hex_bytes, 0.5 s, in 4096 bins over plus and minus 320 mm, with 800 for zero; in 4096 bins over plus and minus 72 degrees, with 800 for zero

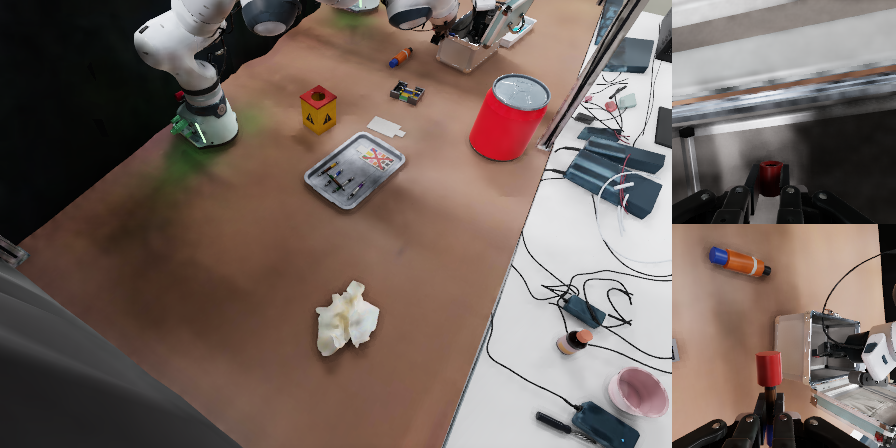R 358 624 1170, 36 70 62, 45 -71 55, 9. L 588 834 1453, 17 98 -5, -79 11 -61, 19. Camera 868, 0 83 56, 100 0 0

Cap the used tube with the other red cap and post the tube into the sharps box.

7FC7FD8046F38B7DA0FFE84C8485447818317BBFE9
